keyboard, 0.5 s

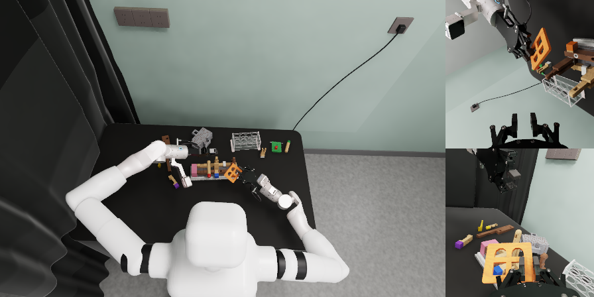R 113 1124 588, -78 -2 63, 61 -27 75, 13. L -15 1018 618, 87 43 25, -49 83 27, 20. Camera 1309, 2 85 53, 100 -3 0

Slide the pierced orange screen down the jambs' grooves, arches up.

R> a27 r6 s9 i4 q12 l2 x13 L> a15 f45 s49 i2 e11 j5 x1
